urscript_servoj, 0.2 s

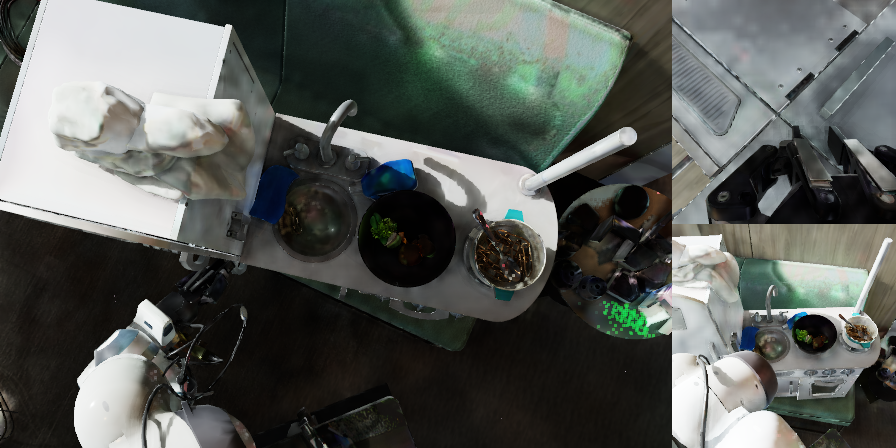R joints 3 49 16 -117 -103 104 111, 585 -16 -88, 48 -79 -38, 41 59 -70, 33. Camera 406 -201 1051, 16 -6 -99, -33 -95 0
servoj([0.0487, 0.8575, 0.2852, -2.0353, -1.8046, 1.8233, 1.9339])
rq_move(159)

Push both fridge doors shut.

servoj([0.0441, 0.8455, 0.2809, -2.0441, -1.8037, 1.8222, 1.9624])
